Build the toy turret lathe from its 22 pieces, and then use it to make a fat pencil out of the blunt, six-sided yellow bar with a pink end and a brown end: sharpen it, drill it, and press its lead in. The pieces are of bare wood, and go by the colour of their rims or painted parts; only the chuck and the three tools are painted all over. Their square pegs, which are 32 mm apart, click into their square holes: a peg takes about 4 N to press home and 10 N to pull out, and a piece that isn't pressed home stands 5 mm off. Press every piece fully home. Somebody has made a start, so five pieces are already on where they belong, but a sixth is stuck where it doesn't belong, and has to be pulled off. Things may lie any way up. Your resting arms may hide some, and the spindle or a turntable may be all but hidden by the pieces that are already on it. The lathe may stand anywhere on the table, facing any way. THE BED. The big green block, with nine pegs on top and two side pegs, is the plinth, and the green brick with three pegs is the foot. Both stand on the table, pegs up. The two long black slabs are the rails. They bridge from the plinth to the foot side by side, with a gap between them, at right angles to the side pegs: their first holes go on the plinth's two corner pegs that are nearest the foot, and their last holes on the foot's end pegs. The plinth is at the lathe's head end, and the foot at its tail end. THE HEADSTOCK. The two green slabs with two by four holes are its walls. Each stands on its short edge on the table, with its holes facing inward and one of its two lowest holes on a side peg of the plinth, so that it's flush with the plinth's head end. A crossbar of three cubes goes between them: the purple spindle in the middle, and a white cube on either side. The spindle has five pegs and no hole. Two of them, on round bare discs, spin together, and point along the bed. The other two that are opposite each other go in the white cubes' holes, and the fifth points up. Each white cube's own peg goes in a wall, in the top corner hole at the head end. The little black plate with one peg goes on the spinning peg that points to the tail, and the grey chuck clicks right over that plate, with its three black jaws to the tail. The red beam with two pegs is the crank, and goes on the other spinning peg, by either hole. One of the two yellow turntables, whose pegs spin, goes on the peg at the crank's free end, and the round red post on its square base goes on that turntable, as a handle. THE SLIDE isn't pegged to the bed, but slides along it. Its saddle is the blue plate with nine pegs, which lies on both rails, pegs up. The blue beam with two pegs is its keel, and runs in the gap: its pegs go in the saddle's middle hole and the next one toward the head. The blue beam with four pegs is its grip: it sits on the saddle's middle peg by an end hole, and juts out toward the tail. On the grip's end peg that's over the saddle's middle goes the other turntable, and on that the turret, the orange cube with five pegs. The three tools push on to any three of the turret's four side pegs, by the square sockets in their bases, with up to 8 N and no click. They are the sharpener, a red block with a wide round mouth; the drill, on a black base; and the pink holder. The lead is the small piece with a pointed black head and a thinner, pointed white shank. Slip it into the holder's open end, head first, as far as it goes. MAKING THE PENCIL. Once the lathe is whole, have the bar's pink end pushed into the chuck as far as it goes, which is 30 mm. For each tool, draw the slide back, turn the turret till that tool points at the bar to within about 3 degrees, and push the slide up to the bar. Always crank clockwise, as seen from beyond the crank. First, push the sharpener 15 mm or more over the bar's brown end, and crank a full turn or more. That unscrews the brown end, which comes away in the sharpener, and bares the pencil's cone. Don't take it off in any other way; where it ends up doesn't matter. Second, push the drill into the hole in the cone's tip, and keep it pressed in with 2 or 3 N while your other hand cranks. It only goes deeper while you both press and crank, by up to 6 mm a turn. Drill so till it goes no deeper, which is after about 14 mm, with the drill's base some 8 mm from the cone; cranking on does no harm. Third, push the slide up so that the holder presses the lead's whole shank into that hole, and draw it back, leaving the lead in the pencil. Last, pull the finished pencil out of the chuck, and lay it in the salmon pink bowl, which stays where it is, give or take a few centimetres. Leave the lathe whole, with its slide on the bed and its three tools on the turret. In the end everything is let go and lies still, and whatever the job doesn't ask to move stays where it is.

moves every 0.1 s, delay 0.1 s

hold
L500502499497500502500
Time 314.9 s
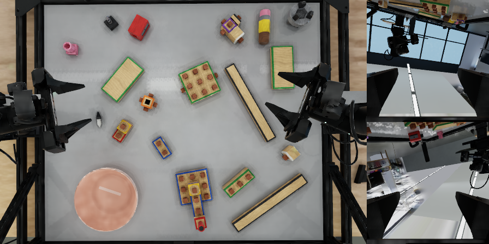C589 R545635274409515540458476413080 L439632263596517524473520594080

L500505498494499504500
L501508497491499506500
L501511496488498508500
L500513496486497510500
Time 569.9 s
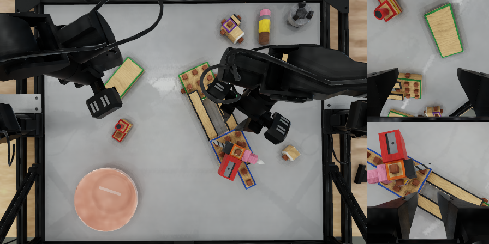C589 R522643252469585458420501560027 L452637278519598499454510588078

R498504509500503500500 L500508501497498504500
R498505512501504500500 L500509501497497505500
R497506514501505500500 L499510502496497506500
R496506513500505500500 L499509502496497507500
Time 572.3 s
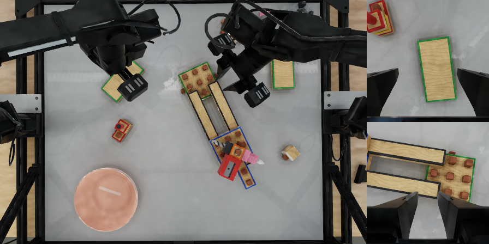C589 R519660279457586472444499583027 L450658281480594472432507573078

R501509508500503500500 L498507500497497505500
R502509509500503500500 L498508500497497505500
R502510509500504500500 L497508500497497506500
R501508507500503500500 L498508500497498505500
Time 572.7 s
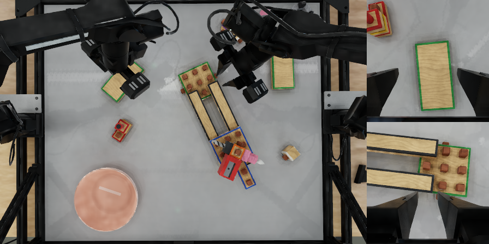C589 R520664283456586475449499586027 L449662281474590466428505570078

R501508507500503500500 L498507500497498505500
R501507506 L498506501498498504500
R501507506500502500500 L498505501498498504500
R501506505500502500500 L498506500498498503500
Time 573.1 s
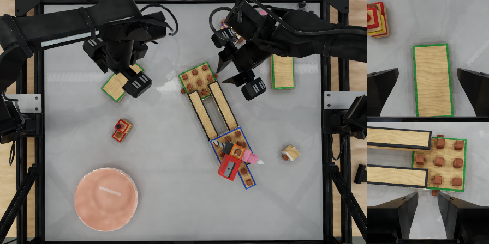C589 R520667285455586476452499588027 L448664281470588463426503568078

R501506504 L497506499499498502500
R500505503500502500500 L497506498499499502500
R500505503 L497505499499499503500
R500505503 L498504500499499503500
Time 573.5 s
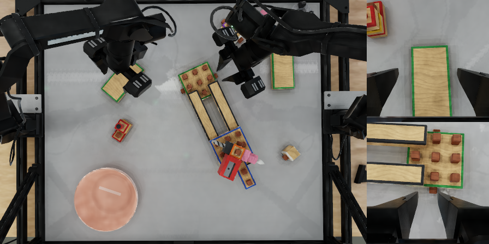C589 R520668286455586478454499589027 L447666281468586461425502566078

R501504503500501500500 L498504499
R501504502 L498504499499499501500
R501504502500502500500 L498505499499499502500
R500504502 L498504499499499502500
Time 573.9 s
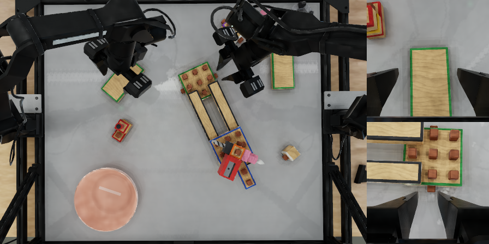C589 R521670287454586478455499589027 L446668280466585459424501566078

R500504503 L498504500499499502500
R501505503500501500500 L498504499
R501504502 L498505499499499502500
R500504502500501500500 L498504499499499502500
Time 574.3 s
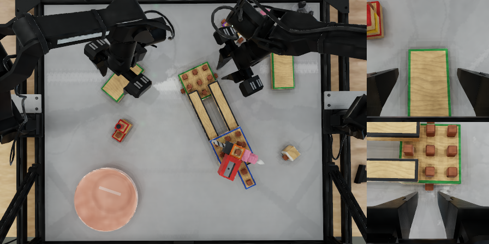C589 R521672288454586479456499590027 L445670280465584458424500565078

R500504502 L499504499499498502500
R500503502 L499503500
hold
hold
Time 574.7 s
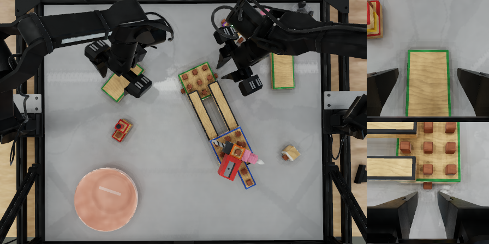C589 R521673289454586479457499590027 L445671280464583457423500564078

hold
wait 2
R499503499500501500500 L499503498500501500500
R498505499 L498505498
R498506499 L497506497499502500500
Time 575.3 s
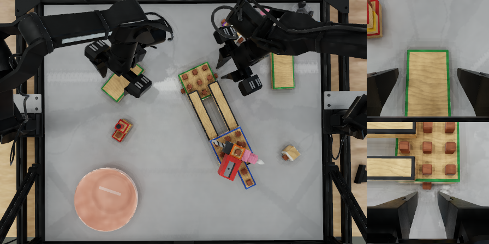C589 R520674289454586480458499591027 L445672279464583457423500564078

R498504499 L498503498
R498503498 L498503498
R498503499 L498504498
R499503499 L498504497
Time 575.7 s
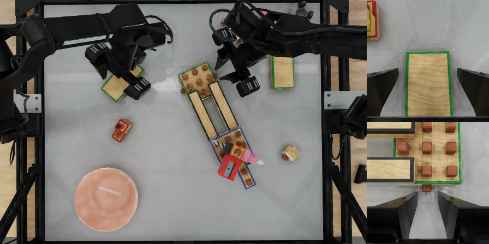C589 R520675288454586480458499591027 L444673279463582457424500565078

R499503499 L498504497
R499502499 L498504498
R498502500 L498503499
R498503500 L498503498
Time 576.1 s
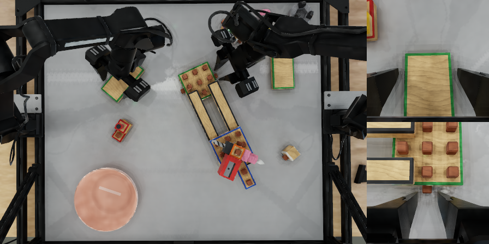C589 R519676288454586480458499591027 L443675278463582457424500565078

R498503499 L498503497
R498502499 L498504498
R499503499 L498503498
R499503499 L498503498
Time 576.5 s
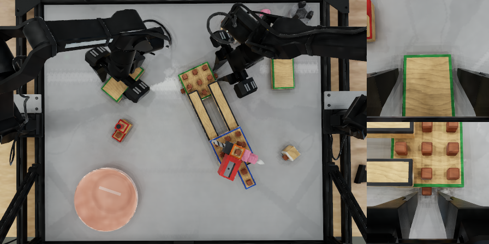C589 R519677288454586480458499591027 L443676277463582457424500565078

R499503499 L498504497
R499502499 L499503498
hold
R500501500500500500472 L500499500500500500460
